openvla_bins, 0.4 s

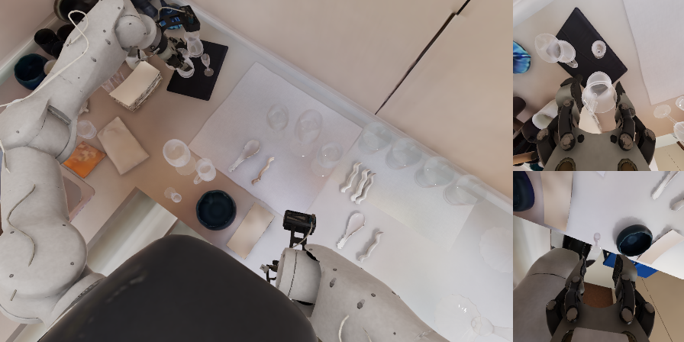R 85 229 759, -1 23 97, 98 19 -4, 51. L -215 -327 955, 36 5 93, 49 84 -23, 52. Camera 955, 0 -26 -97

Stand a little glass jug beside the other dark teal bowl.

159 94 132 156 125 103 109 155 161 108 129 130 135 59
